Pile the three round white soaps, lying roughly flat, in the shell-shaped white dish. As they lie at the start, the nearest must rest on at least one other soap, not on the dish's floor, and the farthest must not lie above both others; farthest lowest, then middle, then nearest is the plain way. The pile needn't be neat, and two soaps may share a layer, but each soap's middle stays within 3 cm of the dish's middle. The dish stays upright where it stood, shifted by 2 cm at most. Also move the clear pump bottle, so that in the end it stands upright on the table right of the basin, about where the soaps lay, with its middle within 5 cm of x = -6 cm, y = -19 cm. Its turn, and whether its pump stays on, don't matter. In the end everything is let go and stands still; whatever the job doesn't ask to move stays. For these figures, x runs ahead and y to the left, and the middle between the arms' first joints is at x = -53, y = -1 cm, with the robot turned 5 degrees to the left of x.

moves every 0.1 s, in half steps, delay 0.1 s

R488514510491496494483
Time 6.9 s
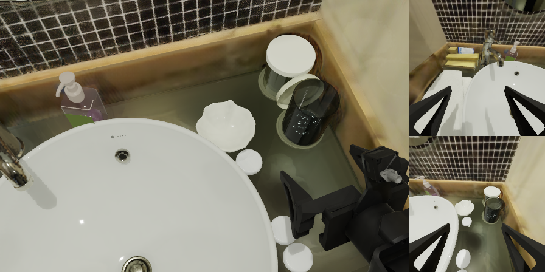C562 R541619301465537586593502536100e594630199 L432617260465535587593500537099e465630148

R480532518482492488483 L502498502
R467536532478490485468 L502498502
R464546537473488484479
R468554538471488484467
R472554539471490484480
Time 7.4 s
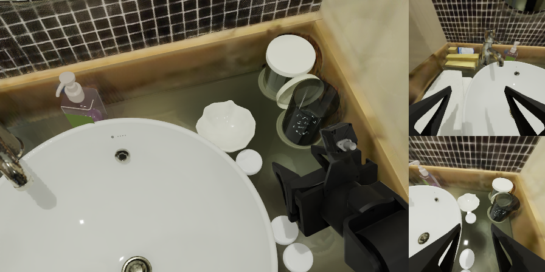C562 R532627307463557573590502544050e590630210 L432617260465535587593500537099e465630148

R476552536473490482471
R479550534475490483484
R486550530479492483478
R490552529481494484489
R500556520484496489487
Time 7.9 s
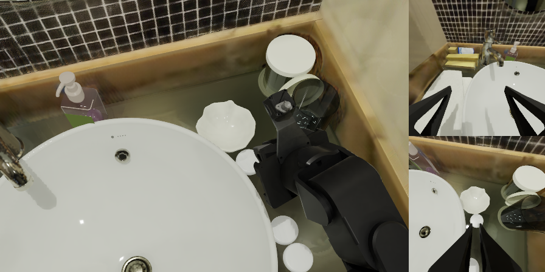C562 R524636313465574558586501551004e584627223 L432617260465535587593500537099e465630148

R505552513489498492495
R511550506491500492500
R511536504495500493500
R513528507
R513524507
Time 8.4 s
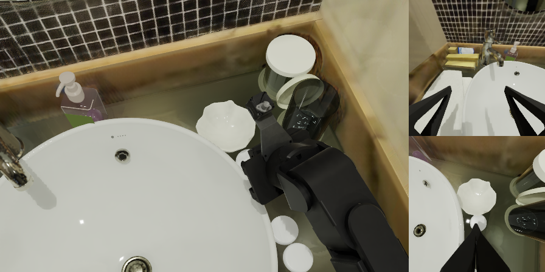C562 R523643314466578553586502552000e583626227 L432617260465535587593500537099e465630148

R513528505
R514528503
R516524501
R516526501
R516528501
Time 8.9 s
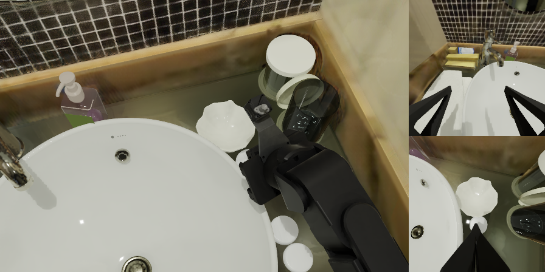C562 R522645315466577554585502552000e583626227 L432617260465535587593500537099e465630148

R516526499
R516520499
R516514501
R516514501
R516514501
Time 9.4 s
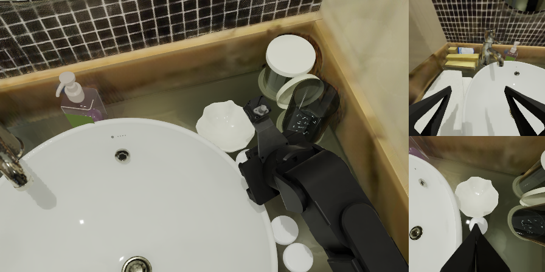C562 R522647315466577553585502552000e583626227 L432617260465535587593500537099e465630148

R516510503
R514506503
R513504505
R511502504
R506502501
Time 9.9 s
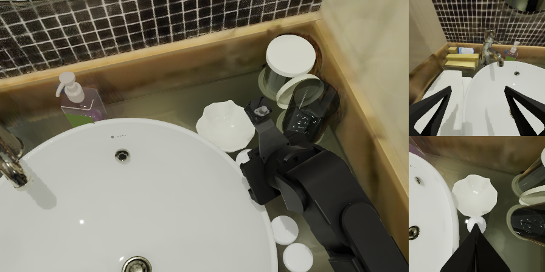C562 R523648316467578553586501552000e584626227 L432617260465535587593500537099e465630148

hold
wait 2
R502514500
R504528499
R505538497
R505540495
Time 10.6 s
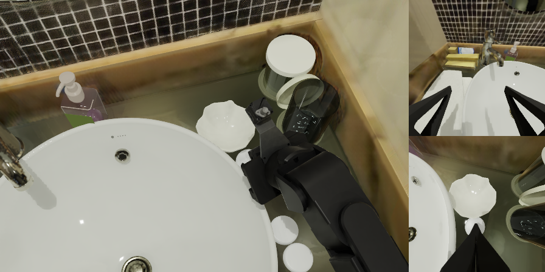C562 R524650316467577554586500552000e584626227 L432617260465535587593500537099e465630148

R525526489
R548518483
R564516478
R564518476494502499500
R556518477494502501500
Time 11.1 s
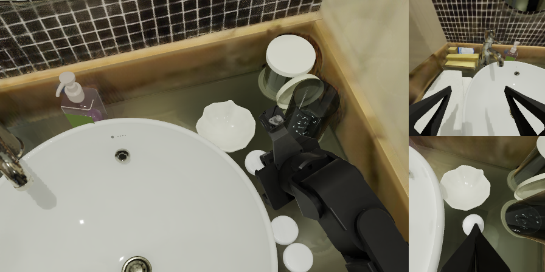C562 R531651315467576555585499553000e590626224 L432617260465535587593500537099e465630148

R551518478494502501500
R537518481494502499500
R517498487494502499500
R500476490494502501500
R493476494497502504533
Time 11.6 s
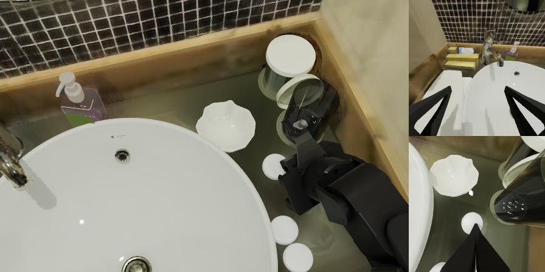C562 R537652312469579552585498553000e595626222 L432617260465535587593500537099e465630148

R487480503501500506533
R482484507503500507540
R483488505501500506539
R484492501499500504528
R484488501501500504513
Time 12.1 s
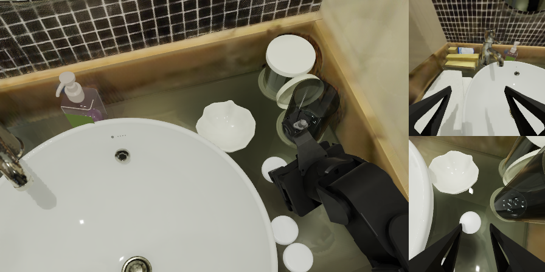C562 R537651312469580552585499553058e595626222 L432617260465535587593500537099e465630148

R483486503503500507500
R483486503501500506500
R484488501
R484490501
R484494497
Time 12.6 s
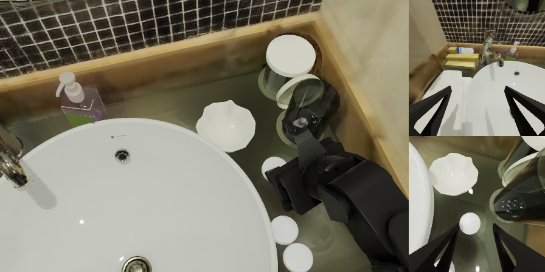C562 R537651313469579552585498553065e595626223 L432617260465535587593500537099e465630148

R489498496
R492500498
R494500499
R496500499
R496500499
R496500499
R496500499
R496500499
R496500499
R496498499
R496500499
hold
R489508496
R479514492
R477520491
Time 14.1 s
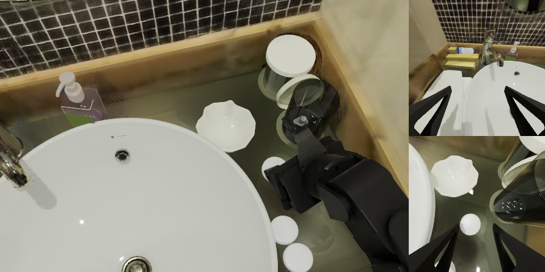C562 R537650313468579553585499552065e594626223 L432617260465535587593500537099e465630148

R482526490
R490530490
R494530491
R492526490498500498494
R492524488498500498494
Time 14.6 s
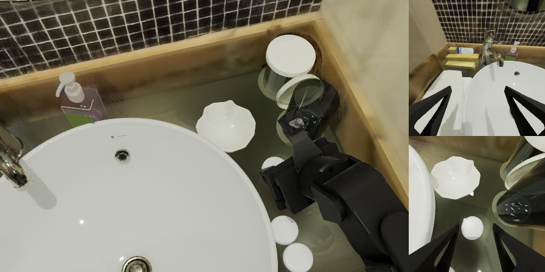C562 R535652314467577554586500552064e593626222 L432617260465535587593500537099e465630148

R492520488496498497471
R492520490496498497475
R492518490496500497487
R494520489496500497493
R492510488498498498493
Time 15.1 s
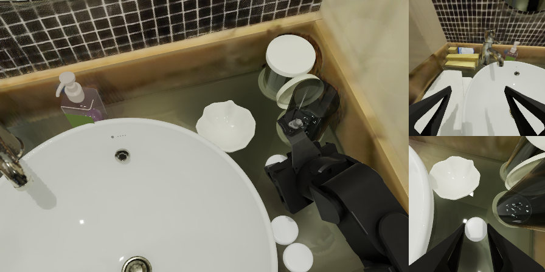C562 R535652314467577555586500552043e593626222 L432617260465535587593500537099e465630148

R492504488498498498493
R491458492502498502490
R491418494507498504490
R470398518509494506490
R452398537505488505490
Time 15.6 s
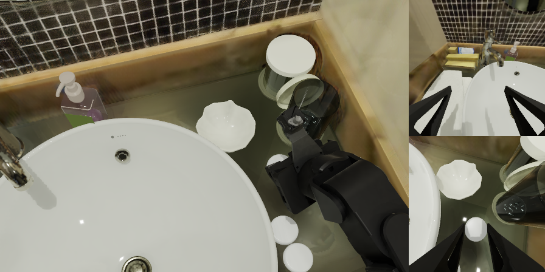C562 R534645312468579552585499553043e591625226 L432617260465535587593500537099e465630148

R441426559502484502490
R437460561498482498490
R446506546489484492490
R452516537487486493490
R464516525489490496490
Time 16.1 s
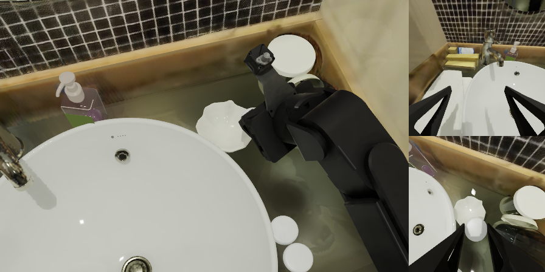C562 R521634326463580547577498564043e585618242 L432617260465535587593500537099e465630148

R468518518493492496490
R470518516496492499490
R471524510494492499490
R481518504494496499490
R486516499
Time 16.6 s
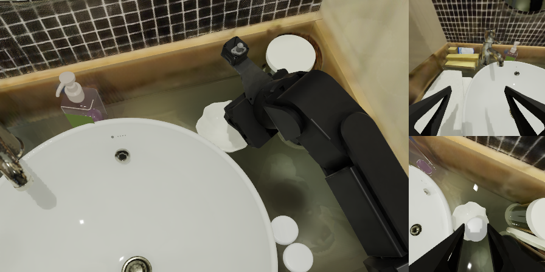C562 R517638331463583542574499567043e582614248 L432617260465535587593500537099e465630148

R487516495
R489520494
R489522494
R491518492
R491518492
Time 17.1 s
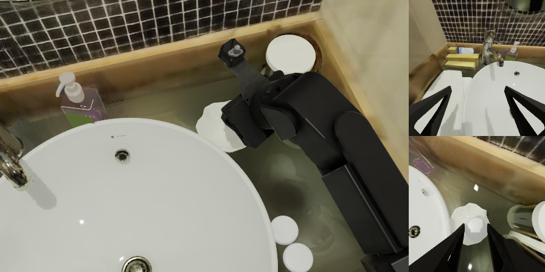C562 R517640331462582542574500567043e582614249 L432617260465535587593500537099e465630148

R491518492
R493516493
R493512493
R493508494
R493508494
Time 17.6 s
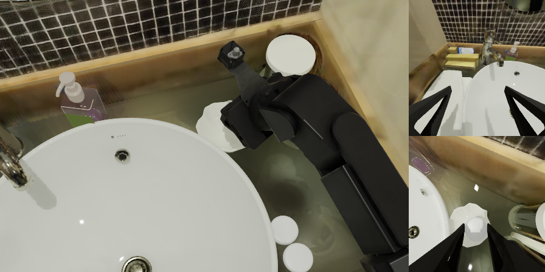C562 R516641331461582542574500568043e581614249 L432617260465535587593500537099e465630148

R493506494
R493506494
R493504494
R496504497
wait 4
R499514494
R496528489
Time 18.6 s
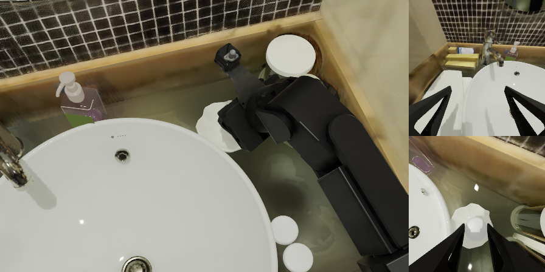C562 R515641331461582542573500568043e581614248 L432617260465535587593500537099e465630148

R497540487
R498544487
R501532494
R503520496
R503512496
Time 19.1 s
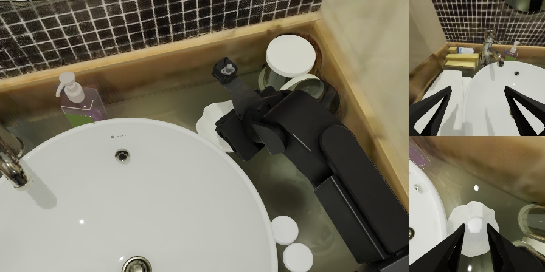C562 R515648330461582542573500568043e581615247 L432617260465535587593500537099e465630148

R501510496
R501506496500500500514
R503504496498500500511
R501482496498500500515
R500462498500500500507
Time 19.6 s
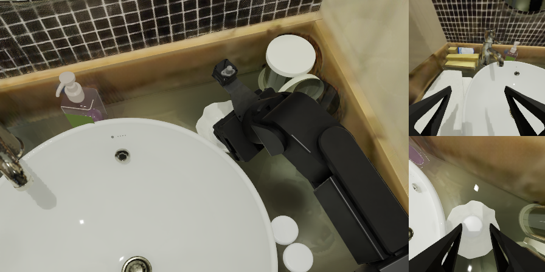C562 R515649329463583541573500568055e581616246 L432617260465535587593500537099e465630148

R511438476504506503495
R522422451507512506492
R528444432508514510480
R529470430508516510486
R532484433507516506493
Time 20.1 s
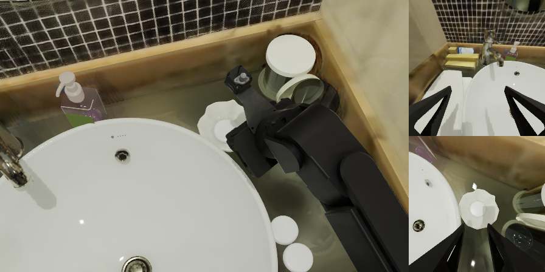C562 R521641318467583545579499561035e584621236 L432617260465535587593500537099e465630148

R530482433507516506488
R534480435507516506487
R531480437507516507492
R533482437507516506491
R534482435507516506491
